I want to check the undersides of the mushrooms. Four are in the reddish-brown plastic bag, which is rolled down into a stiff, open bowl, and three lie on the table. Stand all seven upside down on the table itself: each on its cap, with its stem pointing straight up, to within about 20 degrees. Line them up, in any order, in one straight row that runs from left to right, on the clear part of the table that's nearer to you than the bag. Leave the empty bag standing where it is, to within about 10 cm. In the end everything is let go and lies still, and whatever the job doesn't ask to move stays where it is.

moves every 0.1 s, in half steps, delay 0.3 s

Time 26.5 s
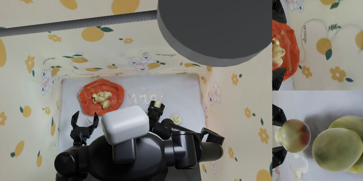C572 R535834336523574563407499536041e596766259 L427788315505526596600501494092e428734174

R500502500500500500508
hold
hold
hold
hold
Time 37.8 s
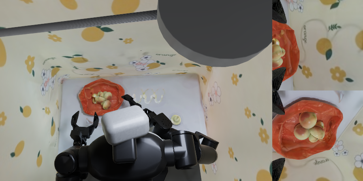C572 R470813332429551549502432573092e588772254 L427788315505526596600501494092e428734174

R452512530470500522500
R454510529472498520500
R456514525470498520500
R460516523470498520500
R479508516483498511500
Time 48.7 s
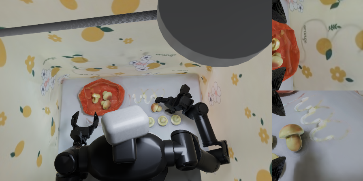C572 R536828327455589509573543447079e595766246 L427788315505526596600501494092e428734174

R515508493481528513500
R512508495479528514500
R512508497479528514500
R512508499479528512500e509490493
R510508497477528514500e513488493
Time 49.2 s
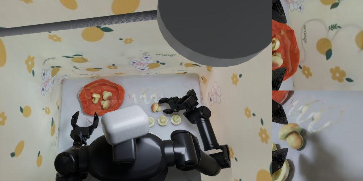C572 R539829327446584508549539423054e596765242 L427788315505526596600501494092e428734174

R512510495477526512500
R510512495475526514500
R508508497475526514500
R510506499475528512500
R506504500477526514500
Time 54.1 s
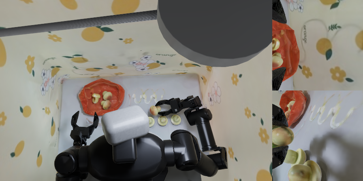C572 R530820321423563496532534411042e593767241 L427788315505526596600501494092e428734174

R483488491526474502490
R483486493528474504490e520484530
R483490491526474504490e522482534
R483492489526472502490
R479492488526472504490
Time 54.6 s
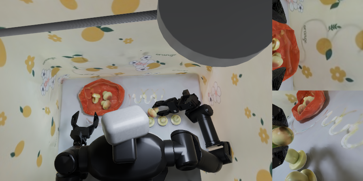C572 R525815318422563493550555433042e598764247 L427788315505526596600501494092e428734174

R479490490526474506490
R477492490526474506490
R477492490528474506490e494506528
R477492492528474506490e492506527
R479496490526472504490
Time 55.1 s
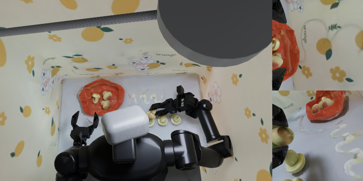C572 R521813314423562489562570463042e599763254 L427788315505526596600501494092e428734174

R475496490526474506490
R475496490527474508490
R477496492527474508490e478514520
R476494496527476508490e514486523
R480496495527474508490
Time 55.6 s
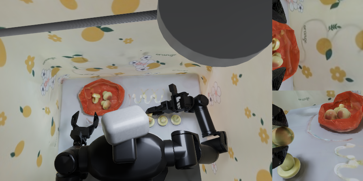C572 R515812311423562484563578498042e595766260 L427788315505526596600501494092e428734174

R483500489530472506490
R479502484530472506490
R477500484527472508490e510490501
R479502484527472508490e526476502
R479506480527470508490
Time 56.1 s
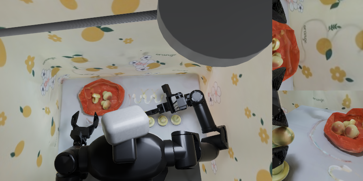C572 R510812309422560482554578531042e596765264 L427788315505526596600501494092e428734174

R480510476525470508490
R480512476525472508490
R482514477525472508490e525468510
R484516477525472508490e519474509
R486518479525472508490
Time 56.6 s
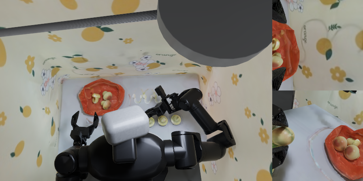C572 R504813307422559479536570562042e602759264 L427788315505526596600501494092e428734174

R484518479523472508490
R485520481523474510490
R485520483523474510490
R491526485523474510490
R491526487525474510490
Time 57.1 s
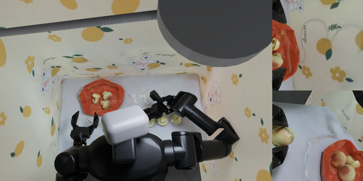C572 R500817304423558475513553584042e606754266 L427788315505526596600501494092e428734174

R493532487523474510490
R493530487523474510490
R495532492523476510490
R495532492523476512490
R496522494514486507490
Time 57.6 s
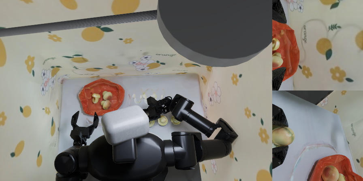C572 R497823301423557471486530594042e605755266 L427788315505526596600501494092e428734174

R498520494510490505490
R498518496514486505490
R500522494510488505490
R498516498508490505490
R500512498506494502490
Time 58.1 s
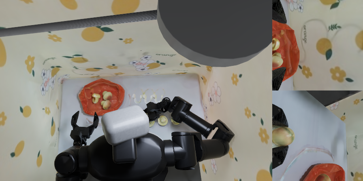C572 R496828300424556468469512594042e603758266 L427788315505526596600501494092e428734174

R500510498506494502490
R500512498506492502490
R500514498508492503490
R500512498506494502490
R500508498502498502524
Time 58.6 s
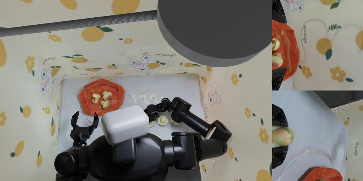C572 R495831300424556467462503592042e601759267 L427788315505526596600501494092e428734174

R500504498500500500524
R500504498500500500520
R500502498500500500508
hold
hold
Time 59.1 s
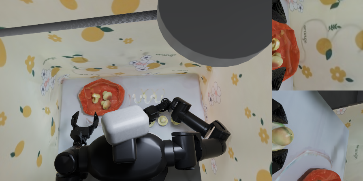C572 R495833300424556466459499591060e600760267 L427788315505526596600501494092e428734174

hold
R504478500 L500506504489492491500
R510454503 L502512506477486484500
R512446507500496494500 L505512518477484482500e471522512
R512452505499494486500 L506520527477482482500e458548525
R511456509500492478500 L514530533477484482500
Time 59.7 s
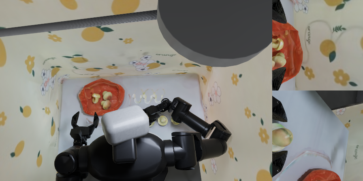C572 R496830300424556466459500591064e601759267 L427790315503533594600496498092e428735175

R517464511502488470500 L511530539479482482500
R525464514502488468500 L507536545481480485500e509606569
R531460512500488470500 L504538548483478485500e508606583
R537460517502488470500 L506546547481480487500
R541460519502488468500 L505548546481478487500
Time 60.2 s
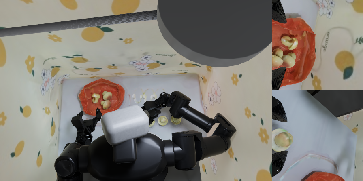C572 R501821301440569461455511589064e604754273 L428800320494555583596482519092e428751183

R541460519502488468500 L502546548483476487500e529572594
R543462519502488468500 L503550546483476487500e499558590
R543464517502488468500 L505554542481476489500
R537466517504490470500 L505550538481476491500
R519478511503494482500 L508530529488486493500e484524553
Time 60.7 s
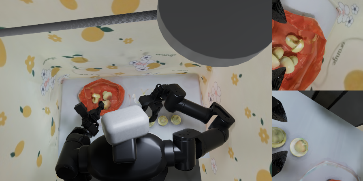C572 R513812305468584456452526584064e602750285 L429813330485571569587476543092e434772205

R516482507503494482500e490462547 L504524522490486493500e489518545
R522484506502492478500e486454555 L501530518486484495500
R519482509504490480500 L506528521486484493500
R510488507501496488500 L505514514494490496500e482508529
R506492502501496488527 L501512512494490498500e478506524
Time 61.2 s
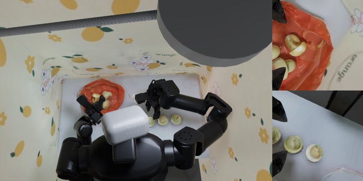C572 R521806307490589456454535582064e598743296 L429824337479581555576478561092e433780220

R508492503501496484527e479462543 L500516506490488499500
R506492502501494484521e476456546 L503514510492490497500
R507490509503494484509 L503512508494490496500e484504525
R506492502501496488500 L502508506494492496500e468504522
R502496502 L500510506492490499500
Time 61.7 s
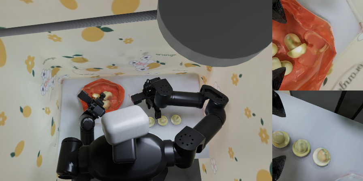C572 R524804308504590456456541580087e594737305 L429828340476586545568481571092e433782229

Re499472512 L500510506490486499500
Re501466514 L504510506490484497500e489504535
R504496504 L502506506494490498500e478502522
L500502504
hold
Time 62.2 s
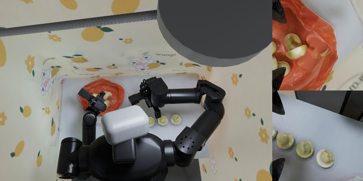C572 R524803309511590457457543579092e590731311 L429831341474589536558485580092e432784235

hold
hold
hold
hold
hold
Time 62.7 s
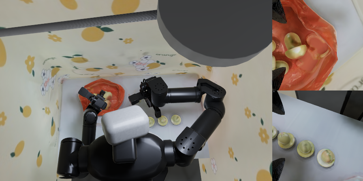C572 R525802309511590457457543579092e590729312 L429831341473590534556486581092e430784238

hold
L493524510508502499500
L487546519514504497500
L481556511506502500500e452494492
L481550513e449496512
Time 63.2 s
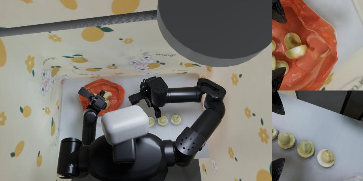C572 R525802309511590457457543579092e590729312 L429832342474590536557484581092e429784238

L489532513500502502465
L495516508500500500465
L500506504500500500470
L500500502500500500486e469494508
L502484494500500500487e462492501
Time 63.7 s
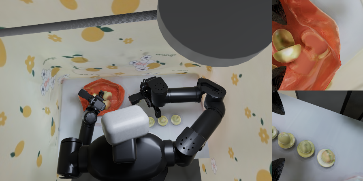C572 R525802309511590457457543579092e590729312 L426842346475588540558481579080e421783237

L499468488500502502487
L505438482
L502420474
L501446488
L498482500
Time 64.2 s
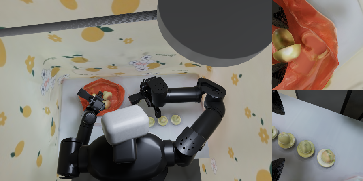C572 R525802309511590457457543579092e590729312 L426838344475588539558482579072e417782238

Le490498499
hold
hold
hold
hold
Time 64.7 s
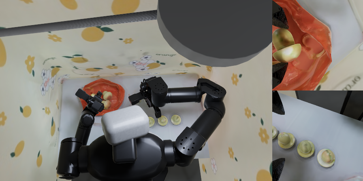C572 R525802309511590457457543579092e590729312 L426830342475588540558481579072e414781236

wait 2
L504488478499504492490
L509478455495510484490
L503482440495510486490
L501490436495508490490
L507500432495508492490
L507502432497506492490
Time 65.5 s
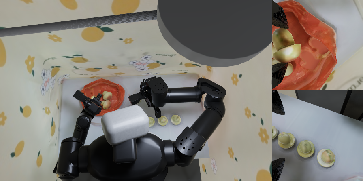C572 R525802309511590457457543579092e590729312 L428827336484591539560478577072e411779231

L509508431497506492490
L507510430496506494490e469460437
L509516431497506492490e468454439
L509518431497508492490
L507526432495506492490
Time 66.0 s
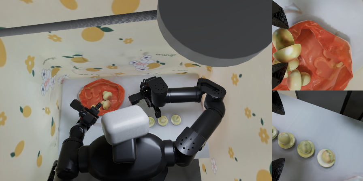C572 R525802309511590457457543579092e590729312 L430827320494593537562475574072e406773216

L507530438495506492490
L503520460496504496490
L500522470496504496490
L504528474498504494490
L500532470496504496490
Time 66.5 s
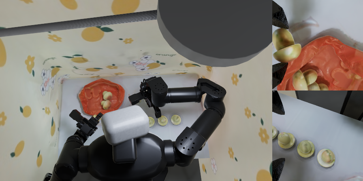C572 R525802309511590457457543579092e590729312 L433832305503594535564472571072e401763203

L500522478
L497520488498502498490
L499520490
L499520490498502498490
L501518492
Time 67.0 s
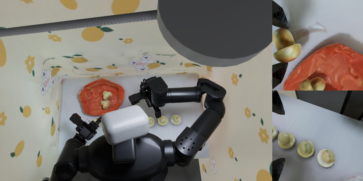C572 R525802309511590457457543579092e590729312 L434837299508594534565470569072e399759200

L498514494498502498490
L500512494
L498514496498502498490
L500514498
L498508500500502500521
